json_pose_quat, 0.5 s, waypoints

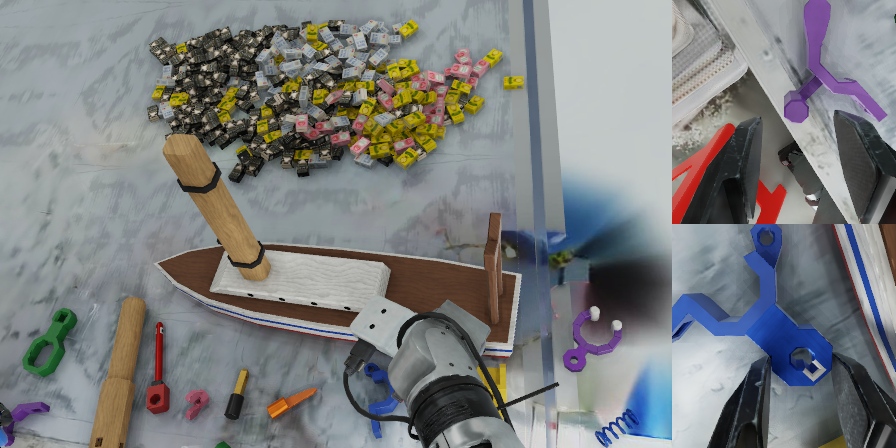R 265 -105 5, 13 23 -96, 87 -50 0, 30. L 165 384 29, 18 26 -95, 82 -57 0, 37. Camera 0 -198 717, 53 25 -81, 14 -97 -21
{"right": {"position": [0.265, -0.105, 0.005], "rotation": [0.067, -0.858, -0.495, -0.117], "gripper": 0.030}, "left": {"position": [0.165, 0.384, 0.029], "rotation": [0.073, -0.875, -0.456, -0.143], "gripper": 0.037}}

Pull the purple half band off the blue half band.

{"right": {"position": [0.264, -0.106, 0.005], "rotation": [0.068, -0.858, -0.495, -0.117], "gripper": 0.000}, "left": {"position": [0.167, 0.389, 0.019], "gripper": 0.038}}
